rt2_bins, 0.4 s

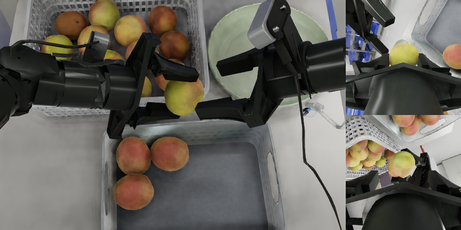R 332 -45 183, 12 84 -53, -90 32 31, 81. L 341 7 153, 20 -85 -48, -43 36 -83, 52. Camera 3 1 726, 47 2 -88, 1 -100 -2

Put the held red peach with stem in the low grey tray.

0 130 136 121 128 128 128 13 128 128 128 128 128 128 111
